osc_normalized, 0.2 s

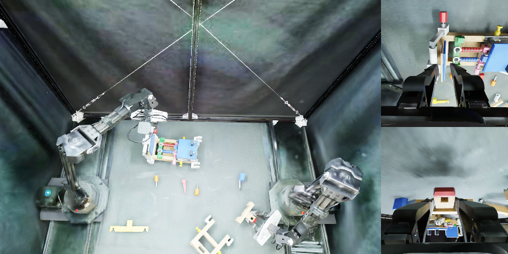R -71 -268 55, 43 50 -75, -76 65 0, 30. L 291 178 165, -24 1 -97, -7 -100 1, 18. Camera -215 28 1236, 44 -2 -90, 1 -100 3

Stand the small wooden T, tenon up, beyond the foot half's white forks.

[0.000, 0.002, -0.001, -0.006, 0.010, -0.016, 0.48, 0.000, 0.000, 0.000, 0.000, 0.000, 0.000, 0.42]
